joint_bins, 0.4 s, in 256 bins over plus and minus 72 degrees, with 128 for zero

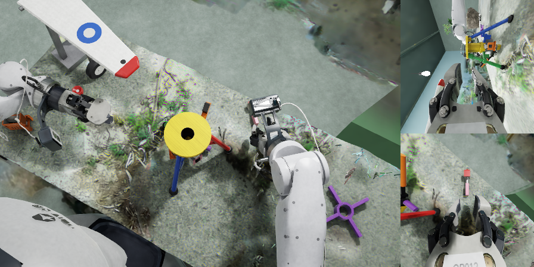R joints -54 -47 48 -82 -38 -18 48, 560 -186 49, 52 48 -71, 68 -74 0, 29. L joints 84 -46 -63 -88 133 16 66, 360 133 163, 11 -99 0, 0 0 -100, 21. Camera 176 -213 956, 30 17 -94, 48 -88 0

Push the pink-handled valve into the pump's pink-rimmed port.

133 119 124 140 123 126 126 47 128 128 128 128 128 128 128 45
